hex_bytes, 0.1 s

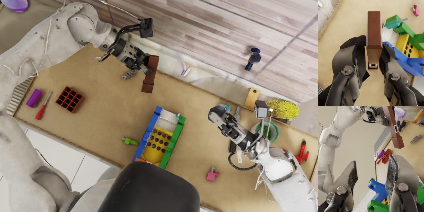R 161 851 160, -77 -15 61, 22 85 48, 37. L -32 878 307, 75 55 -37, 3 -58 -81, 13. Camera 1060, 0 98 21, 100 0 0

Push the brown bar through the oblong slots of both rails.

800800800800800800AFE8338468407B28CB7ACFFF
